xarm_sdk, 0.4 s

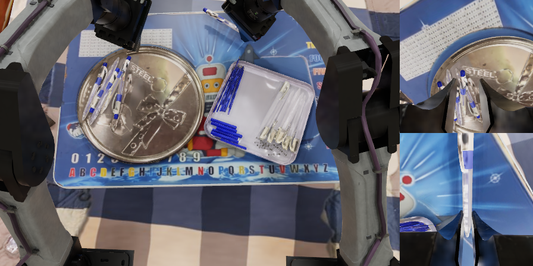R 509 -66 31, 25 38 -89, 83 -55 -1, 10. L 451 178 80, 38 -17 -91, -39 -92 1, 30. Camera 53 8 733, 30 3 -95, 4 -100 -2
right.set_servo_cartesian([508.5, -66.4, 30.9, -179.5, -27.0, 56.1])
right.set_gripper_position(98)
left.set_servo_cartesian([450.9, 178.1, 80.1, 179.7, -24.3, -23.0])
left.set_gripper_position(295)

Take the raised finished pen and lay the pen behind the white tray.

right.set_servo_cartesian([506.7, -64.7, 20.6, -178.6, -27.0, 56.2])
right.set_gripper_position(48)
left.set_servo_cartesian([442.8, 188.4, 64.5, 180.4, -20.4, -23.2])
left.set_gripper_position(291)
